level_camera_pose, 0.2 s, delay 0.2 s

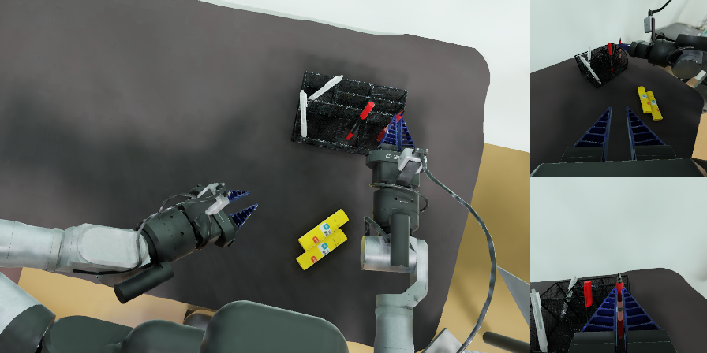R 271 1157 296, 9 9 99, 98 16 -10, 10. L -33 1118 124, 77 48 42, 54 -13 -83, 29. Camera 1278, 0 99 15, 100 0 0
R568789324509509599598516490010 L492780281577548542554487417029

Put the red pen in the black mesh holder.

R568789324509509599598516490028 L492780281577548542554487417030
